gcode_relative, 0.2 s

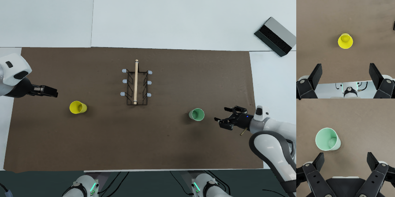R 477 -409 152, 30 43 -85, 61 -77 -17, 88. L 551 413 332, -4 -1 -100, -8 -100 1, 88. Camera 457 13 876, 14 -3 -99, 0 -100 3

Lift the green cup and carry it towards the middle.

T1 G91 G1 X-6.5 Y5.6 Z-26.8 A3.2 B-3.9 C5.6 S88.0
